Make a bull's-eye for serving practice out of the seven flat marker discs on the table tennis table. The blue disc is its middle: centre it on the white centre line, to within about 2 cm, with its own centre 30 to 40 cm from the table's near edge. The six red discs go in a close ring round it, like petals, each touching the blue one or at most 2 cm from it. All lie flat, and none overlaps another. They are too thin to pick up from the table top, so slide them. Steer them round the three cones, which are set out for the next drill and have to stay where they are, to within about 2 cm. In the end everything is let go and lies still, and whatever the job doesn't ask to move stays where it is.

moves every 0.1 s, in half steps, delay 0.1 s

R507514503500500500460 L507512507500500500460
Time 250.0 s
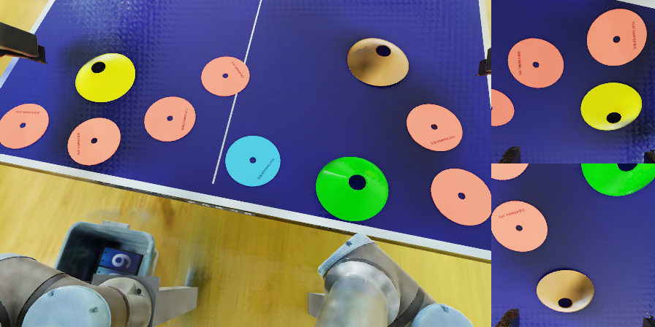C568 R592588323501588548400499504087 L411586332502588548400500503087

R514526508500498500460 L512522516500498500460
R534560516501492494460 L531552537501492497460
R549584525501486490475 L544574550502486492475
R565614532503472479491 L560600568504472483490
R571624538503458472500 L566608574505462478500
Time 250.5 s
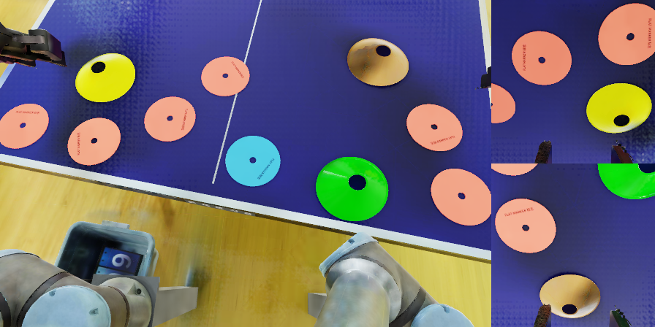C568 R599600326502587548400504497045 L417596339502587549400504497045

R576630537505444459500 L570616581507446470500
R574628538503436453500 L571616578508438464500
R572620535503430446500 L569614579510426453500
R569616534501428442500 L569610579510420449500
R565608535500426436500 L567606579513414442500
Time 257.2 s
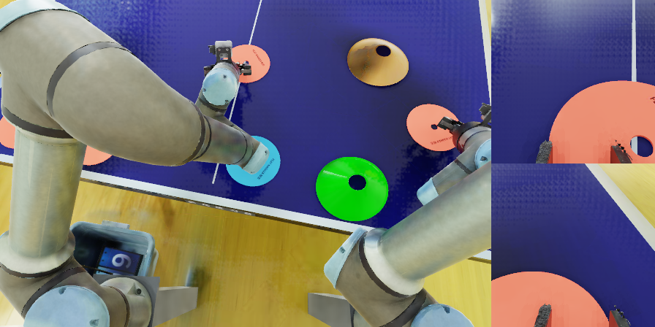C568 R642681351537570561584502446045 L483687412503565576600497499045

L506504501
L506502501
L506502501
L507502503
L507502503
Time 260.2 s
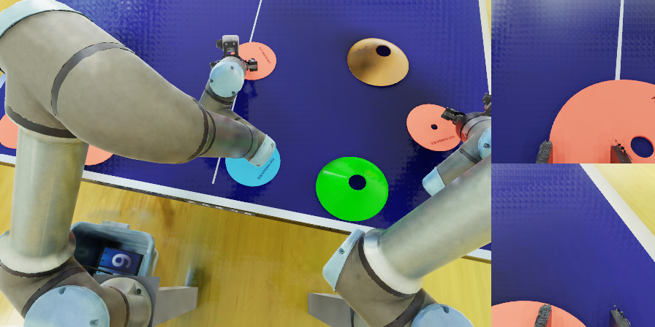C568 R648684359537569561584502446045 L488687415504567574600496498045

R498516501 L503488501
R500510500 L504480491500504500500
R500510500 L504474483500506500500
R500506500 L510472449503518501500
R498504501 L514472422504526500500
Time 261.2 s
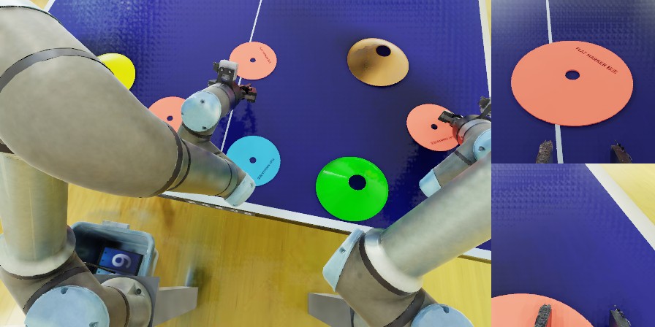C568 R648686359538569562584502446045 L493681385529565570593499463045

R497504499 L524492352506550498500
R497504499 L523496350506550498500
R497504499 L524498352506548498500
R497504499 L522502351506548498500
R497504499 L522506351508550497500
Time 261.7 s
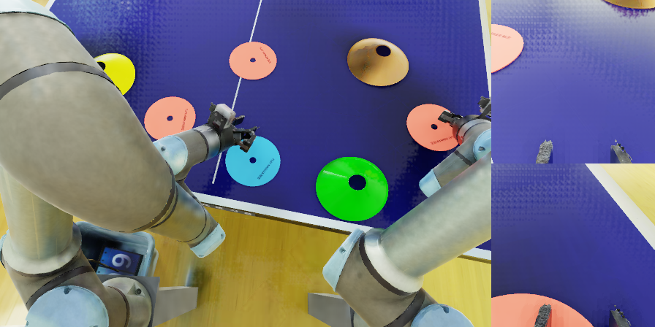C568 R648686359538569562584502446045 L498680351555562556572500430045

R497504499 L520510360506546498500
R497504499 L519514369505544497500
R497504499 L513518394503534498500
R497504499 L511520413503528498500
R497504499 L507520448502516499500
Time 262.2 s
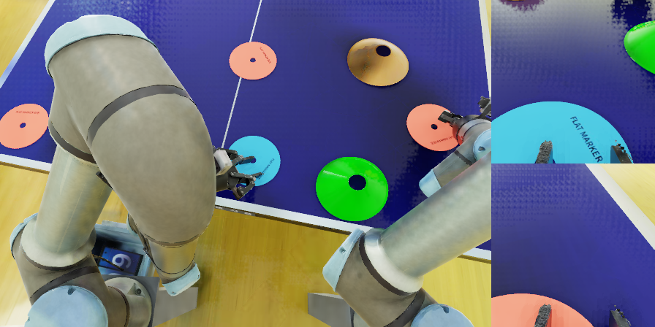C568 R648686359538569562584502446045 L502683321572559537544503410045

R497504499 L504520469502510499500
R497504499 L502516492
R497504499 L502512496
R497504499 L503504501
R497504499
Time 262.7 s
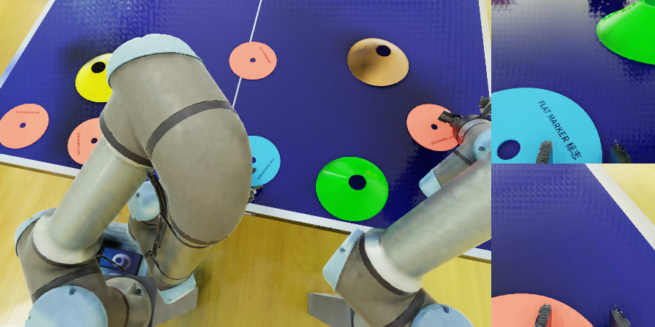C568 R648686359538569562584502446045 L503687316574558533539503408045

R497504499
R497504499
R497504499
R497504499
R497504499
R497504499
R497504499 L500500500
R494502499 L498502501
R481502500501498502500 L500502507500498500500
R471502502 L499504513498496501500
R463502502 L498504515498494501500
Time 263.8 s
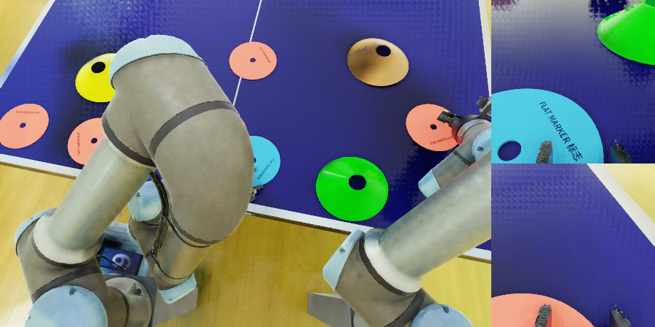C568 R646686359537569562584503446045 L503687317574558534539503408045

R466502503500498500500 L498502515500492500500
R465502501 L498502515500494500500
R465502501498496501500 L499504513500494500500
R465502501 L497504514
R467502500 L497504514500496500500
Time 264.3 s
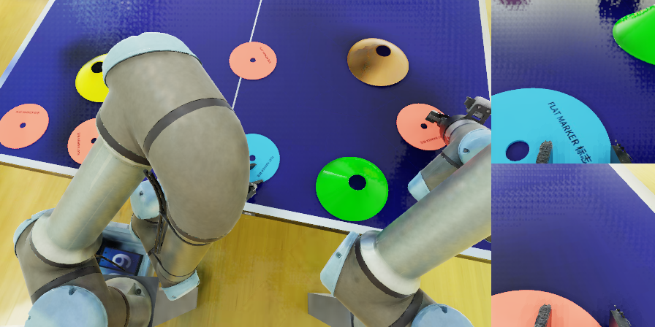C568 R639686360536569563585503448045 L503687320573558537544503410045

R465502501 L495504515498496501500
R465502501 L497504514
R465502501500498500500 L495504515499494503500
R465502501 L497504514
R465502501 L495504515501494502500
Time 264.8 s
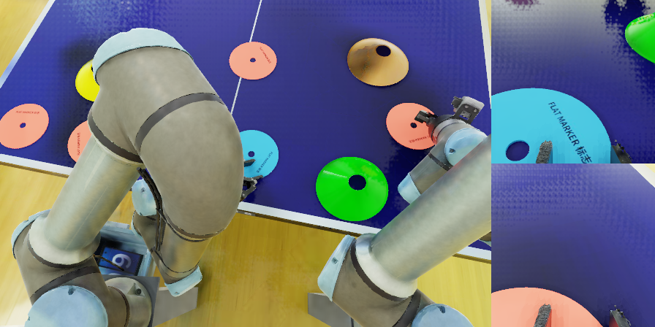C568 R631686360535569563586503449045 L502687323571558540547503412045

R465504501 L497504514
R467504500 L495504515498496501500
R467504500500498500500 L497504514
R465504501 L495504515498496501500
R465504501 L497504514500496500500
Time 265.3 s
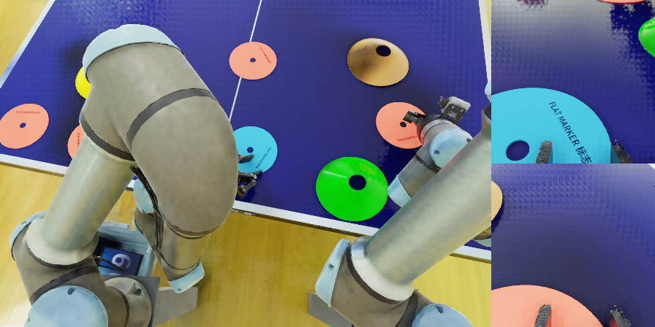C568 R624686360535569563586503450045 L502687326570558542549503413045

R464504499498498501500 L495504515500494500500
R466504498 L495504515
R464504499 L495504515499496503500
R464504499498498501500 L495504515499496503500
R464504499 L497504514
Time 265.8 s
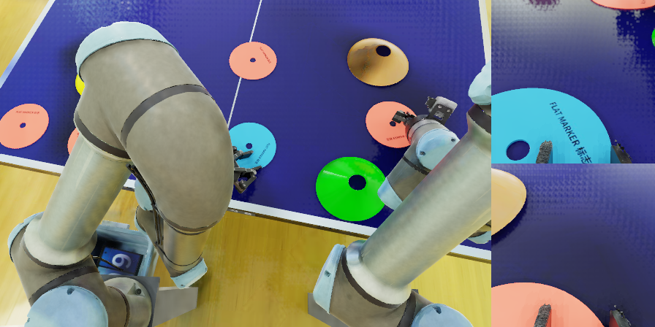C568 R616686361534569564587503450045 L502687330569558544552503415045

R466504498498496501500 L495504515500496500500
R465504501 L495504515498496501500
R465504501501496502500 L494504513
R462504500 L495504515498496501500
R464506499500496500500 L497504514
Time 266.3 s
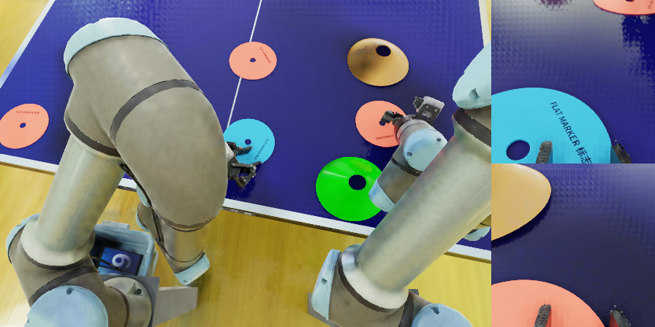C568 R609686361533569565588503452045 L501687333568558546554503416045

R465506501498496501500 L497504514500494500500
R467506500498494501500 L495504515
R464504499 L495504515
R462504500498494501500 L495504515499498503500
R462504500 L496504512499496503500
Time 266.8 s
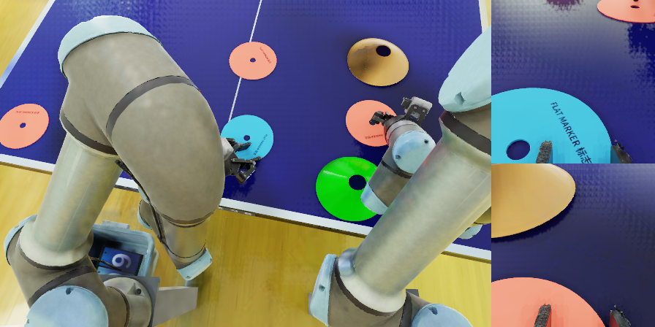C568 R602686361530569566589503455045 L501687336567557548557503418045

R465504501498494501500 L496504512
R464504499498494501500 L497504514498496501500
R465504501498494501500 L495504515
R463504502500494500500 L495504515498496501500
R463504502500494500500 L495504515
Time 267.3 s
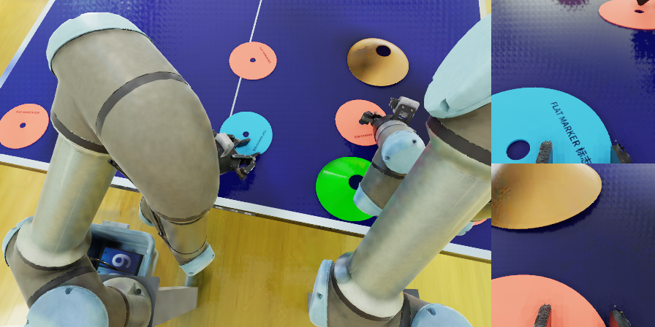C568 R594686362528569567591503459045 L500687340565558549559503419045

R465504501500492500500 L497504514500496500500
R465504501498492501500 L495504515
R465504501498492501500 L496504512500496500500
R463506502498494501500 L495506515
R465504501498494501500 L496506512498496501500
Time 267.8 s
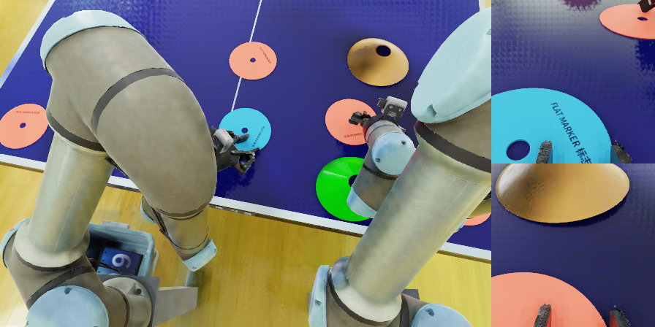C568 R587686363524569568593503464045 L500687343564557551561503421045

R454506503498492501500 L495506515
R444508502498490501500 L496506512498496501500
R467506500500492500500 L495506515
R464506499500492500500 L494504513
R464506499498492501500 L494506513499498503500
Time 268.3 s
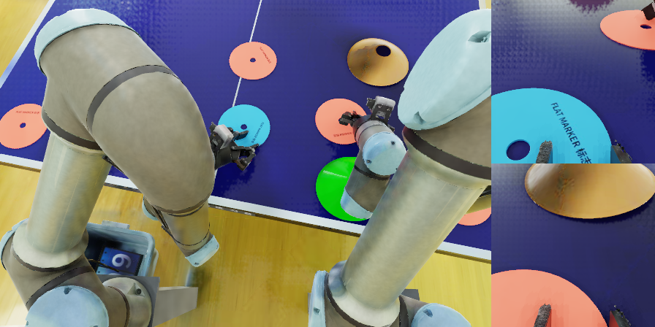C568 R579687363520569570595503469045 L499687346563557553563503422045

R462506496497492499500 L494506513
R463506495497492499500 L495504515498496501500
R452506495498490501500 L495504515
R465506494498494501500 L496504512498496501500
R444508490498488501500 L496506512
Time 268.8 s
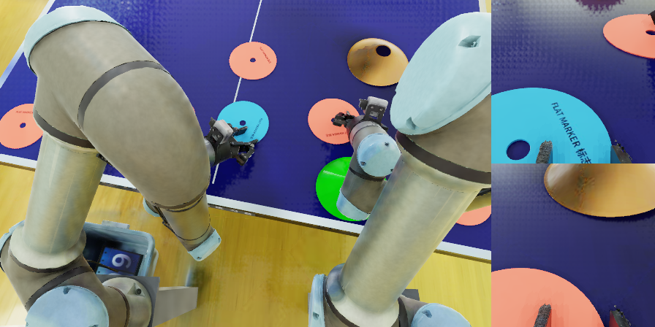C568 R573686363517569570596503473045 L499687349562557554564503423045

R466506491498494501500 L495506515
R465506489498492501500 L495506515498498501500
R463506490498492501500 L494506513
R466506488497492499500 L494504513498496501500
R465506489498492501500 L494504513
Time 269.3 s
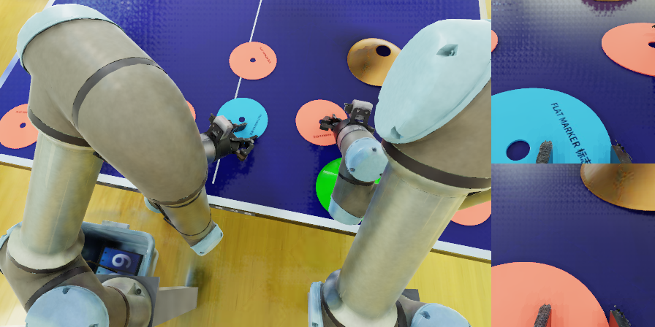C568 R564687362513569571598503480045 L498687352561557555565503424045

R465504489498494501500 L494504513
R465504489498492501500 L495504515499498503500
R465504489497494499500 L495504515
R462504489499492498500 L495504515498496501500
R448506486500488500500 L494504513
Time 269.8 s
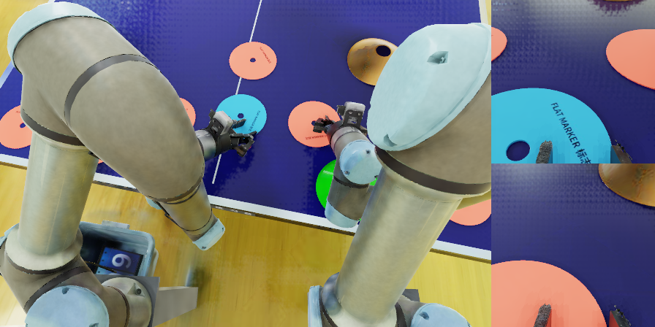C568 R558687360510569572599503484045 L498687356560558556567503425045

R469504492500492500500 L496504512
R464504492498492501500 L494506513501498502500
R466504491497492499500 L495506515
R466504491498492501500 L495506515500496500500
R466504491498492501500 L495506515
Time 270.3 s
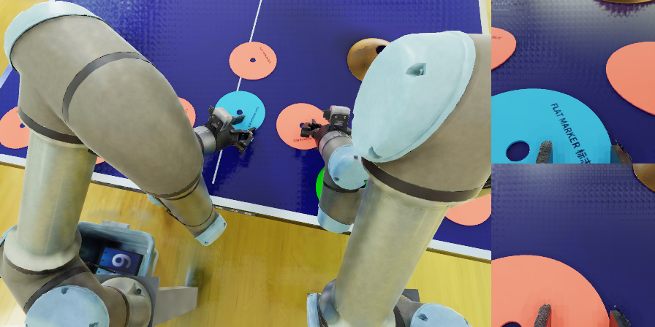C568 R550687358505569572600503490045 L497687359559557557568503427045

R465504489500494500500 L496506512
R467504490500494500500 L494506513
R470504490500494500500 L495506510499498503500
R473504491498494501500 L495506510
R474504493497494499500 L496506509
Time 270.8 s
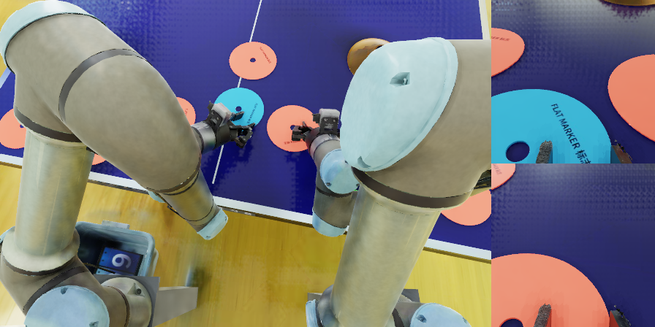C568 R543687357501569573600503495045 L497687362558557558569503428045

R477504493 L496506509
R480504494498496501500 L497506507
R481504493498496501500 L496506505
R482502495500494500500 L496506505498498501500
R482502495 L496506505
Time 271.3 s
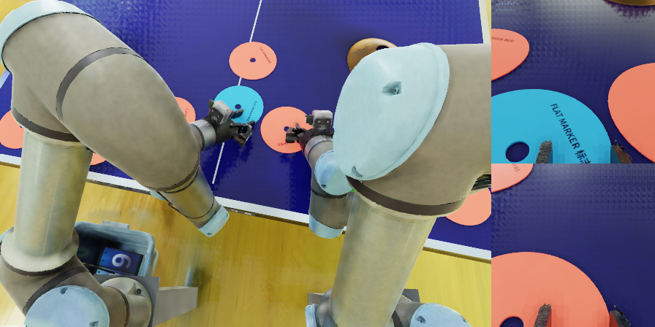C568 R538687356499569572600503499045 L497687364558557558569503428045

R485502495 L496506505
R488502496498498501500 L496506505
R489502498 L496506505
R489502498498496501500 L496506505
R489502498 L497506502
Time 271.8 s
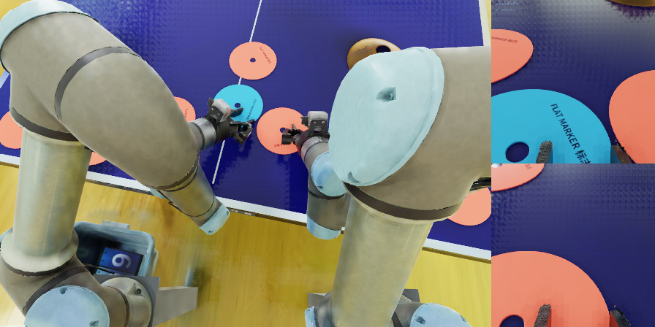C568 R535687355497569572600503501045 L496687365557557559570503429045

R493502497 L496506500
R493502497 L496506500
R493502497 L497506502
R493502497500498500500 L497506502
R493504497 L497506502
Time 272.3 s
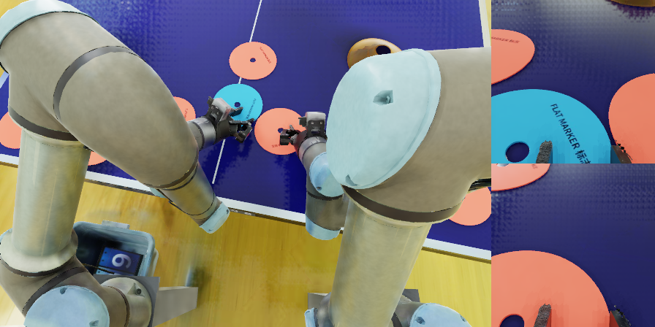C568 R534687355497569572600503502045 L496687366557557559570503429045

R493502497 L497506502
R493504497 L497506502498498501500
R493504497500498500500 L498506501
R492504498 L496506500
R492504498 L496506500
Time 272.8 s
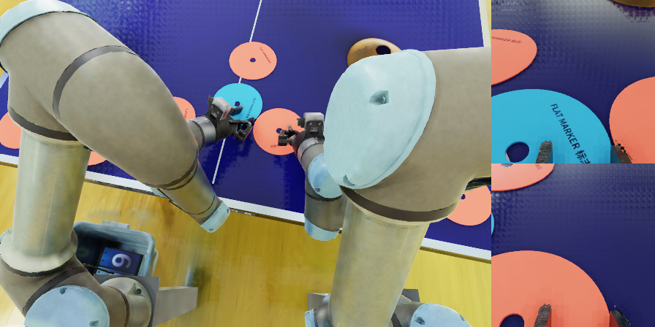C568 R533687355496569572600503503045 L496687366557557559571503429045

R492502495497498499500 L497506502
R493502497 L497506502
R492502495 L498506501
R493502497 L497506499
R496502498 L497506499
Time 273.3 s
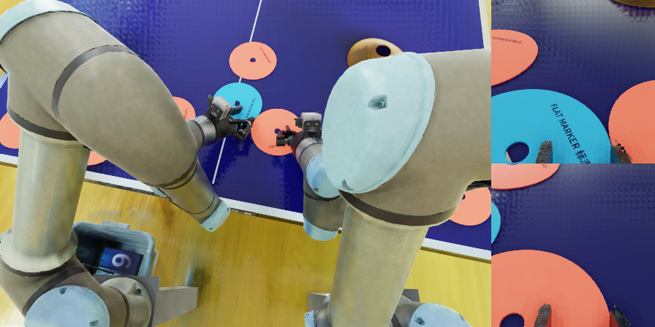C568 R531687354495569572600503504045 L496687367557557559571503429045

L497506499
L497506499
L497506499
R499502498 L497506499
L497506499
R499504498 L497504499
L497504499
L497506499
L497506499
L497506499
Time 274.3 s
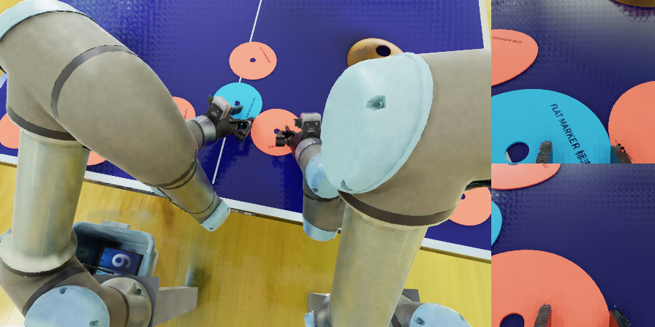C568 R531687354495569572600503504045 L496687367557557559571503429045

L497506499
R498502497 L496504500
R496502493500498500500 L493504504
R492502488 L492504510498496501500
R488502484500496500500 L490506514
R485502484498496501500 L490506514
R484502482498494501500 L492506510
R481502486 L495498503
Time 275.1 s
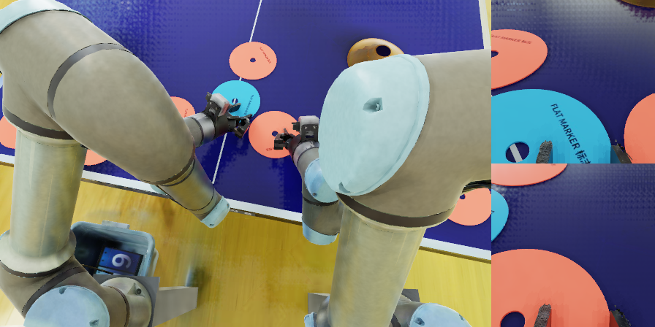C568 R529687352494569572600503506045 L495687370556557560572503430045

R481502486500494500500 L496492500
R485502491 L485482498498496501500
R489502493 L476478499500494500500
R492496495 L433478495500484500500
R496488498 L400480492499478498500
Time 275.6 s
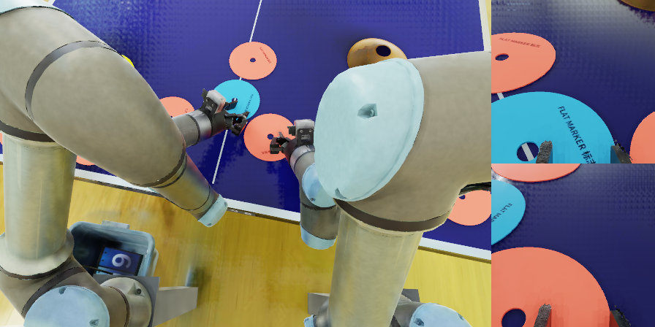C568 R526687350491569572600503509045 L491684370554558561574503433045

R490480499499496498500 L364482487497470499500
R478476500 L353484485499468498500
R440474503502484499500 L340488479499466498500
R409474503502476499500 L338492477499466498500
R370478504502466499500 L339496474498466497500
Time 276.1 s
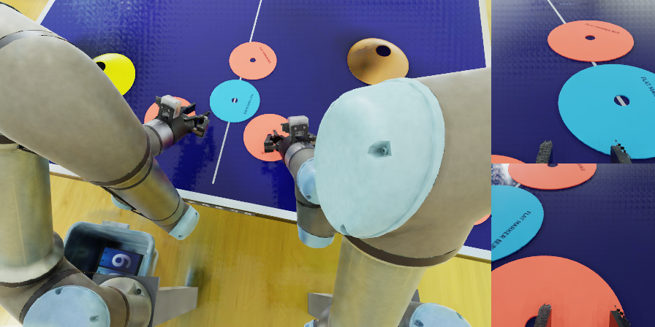C568 R519683350488570571599502515045 L460680366539558572588501452045

R355482502501462497500 L341498473499466498500
R343488503501460497500 L343502469499468498500
R343492503501460497500 L342504468499468498500
R343496503502460499500 L342506463499468498500
R343502503501460497500 L344508459499468498500
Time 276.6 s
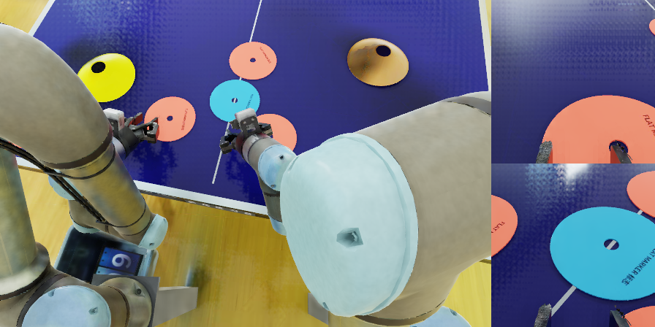C568 R486679351469569565590500543045 L423680360520558579597499476045

R345506502502458496500 L346510456499468498500
R343508503502460496500 L345512454498468497500
R352514502502460499500 L351516452498468497500
R356518501502464499500 L355518450499470498500
R383524499502468499500 L382522456499474498500
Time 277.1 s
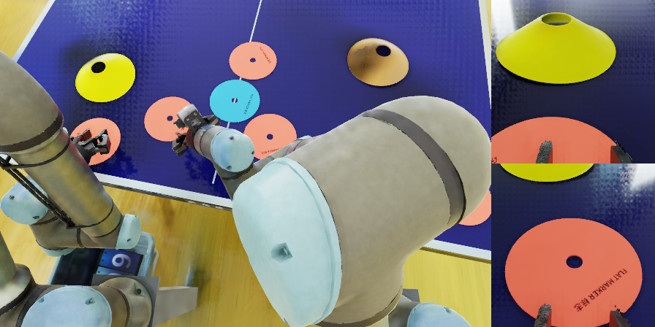C568 R450681352451569553572498570045 L388682350500558581600497502045

R402526498502476499500 L403524462499480498500
R442526499500484500500 L442526475499488498500
R464526499500492500500 L463526483500492500500
R490520499 L489520493
R494514499 L495514496
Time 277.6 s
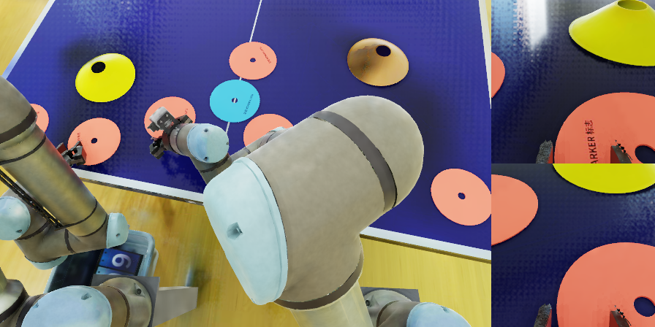C568 R434686351444569546561497579045 L371687343490558581599497515045

R500508500 L499508498
R500506500 L499504498
L499504498
L499504498
L499504498
L499504498
L501504497
L501504497
L502504499
R499502503 L503504501
R500502512 L513504506499504498500
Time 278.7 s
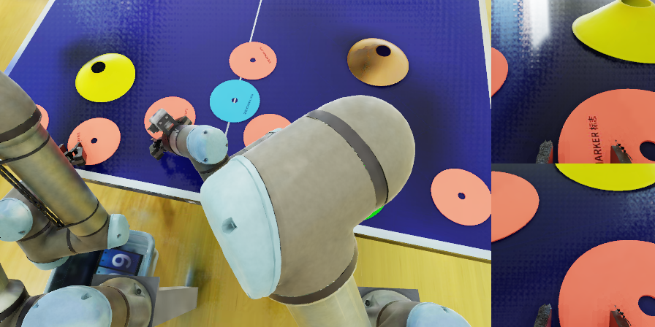C568 R434687352444569546561497579045 L371688343489558581599497515045

R501504521499502498500 L524504511499506498500
R504504526499504498500 L533502515499508498500
R506504527 L533502515498508501500
R506504527500504500500 L543504520498510501500
R506504527 L527502513498506501500
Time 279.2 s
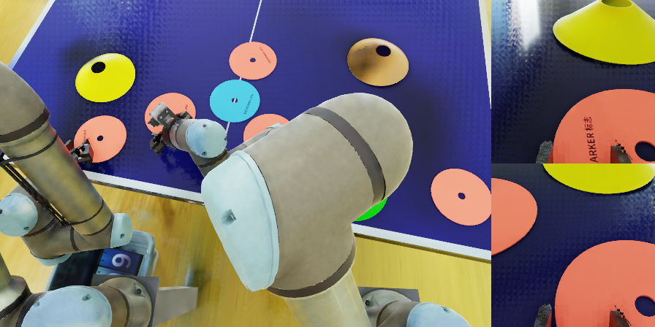C568 R434687356445569547562497578045 L376688346493558581599496511045

R504504526500504500500 L529502515500506500500
R506504527 L529502515500508500500
R504504526499504498500 L529502515500508500500
R504506526497504499500 L530504514499508498500
R504506526497506499500 L531502516499506498500
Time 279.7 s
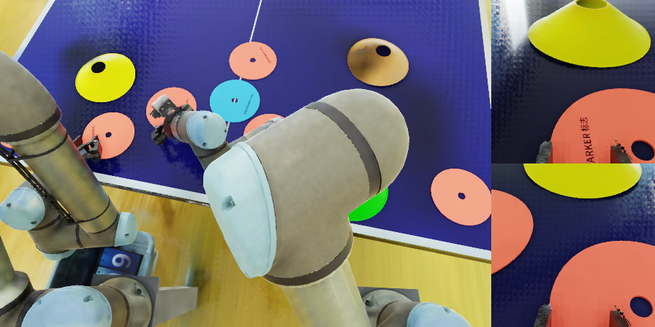C568 R434687363446569548564496577045 L382688349498558582600497505045

R506504527 L530502514500506500500
R506506527499504498500 L531502516498506501500
R506506527500504500500 L544504522498508501500
R503506527500506500500 L549504525500510500500
R504506526499506498500 L527504513500506500500
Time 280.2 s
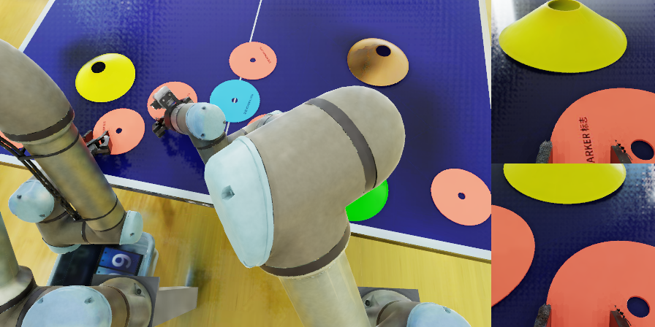C568 R435687369447569550566497575045 L389687353501558582600497500045

R504506526499506498500 L530504514500506500500
R504504526499506498500 L530504514497506499500
R506504527500506500500 L530504514
R503504527499506498500 L530502514497506499500
R503506527497506499500 L530502514
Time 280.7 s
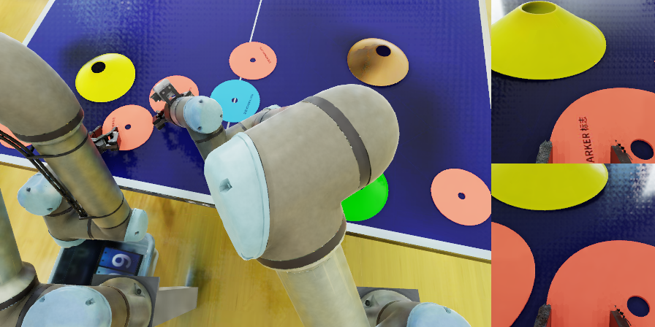C568 R435687375450569552569496572045 L396687357505558581600496496045

R503504527497508499500 L529502515500506500500
R504506526500508500500 L530502514
R507506526500508500500 L530502514500506500500
R507506526500508500500 L530502514
R507504526497508499500 L529502515498504501500
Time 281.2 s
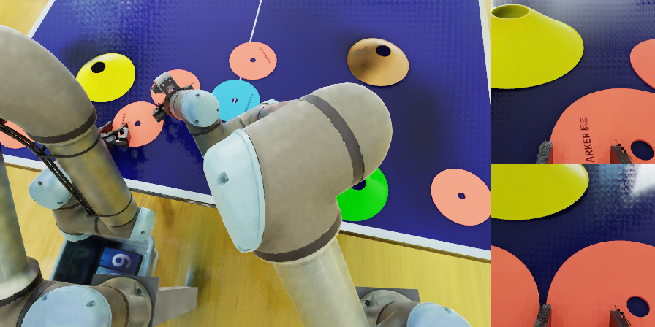C568 R435687381452569555573497568045 L402687360508558581600496493045

R507504526499508498500 L530502514498504501500
R507506526499508498500 L530502514
R506506525500506500500 L532502513500504500500
R507504522497506499500 L533502515
R507504522497506499500 L532502513499504498500
